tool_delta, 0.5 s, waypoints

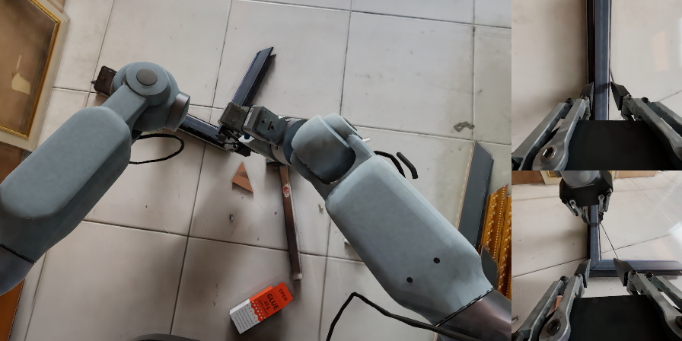R -85 666 241, -59 71 38, 42 -14 90, 45. L -222 708 296, -19 93 32, 41 -22 89, 32. Camera 737, -2 98 21, 100 2 0

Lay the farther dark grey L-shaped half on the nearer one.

R511494519502500502499 L500501500500500500484
